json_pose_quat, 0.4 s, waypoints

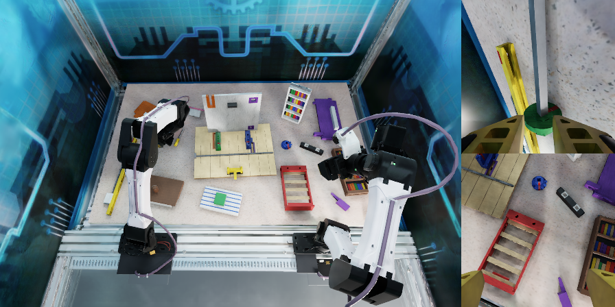R 199 -305 253, 53 24 -81, 41 -91 0, 74. L 395 343 53, -4 72 -70, -20 -69 -70, 19. Camera -152 -7 942, 48 2 -88, 0 -100 -2
{"right": {"position": [0.199, -0.305, 0.253], "rotation": [0.066, -0.931, -0.202, -0.298], "gripper": 0.074}, "left": {"position": [0.395, 0.343, 0.053], "rotation": [0.384, -0.917, 0.087, 0.056], "gripper": 0.019}}

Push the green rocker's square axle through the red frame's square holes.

{"right": {"position": [0.200, -0.305, 0.254], "rotation": [0.065, -0.931, -0.202, -0.298], "gripper": 0.075}, "left": {"position": [0.398, 0.345, 0.063], "rotation": [0.385, -0.918, 0.082, 0.043], "gripper": 0.020}}
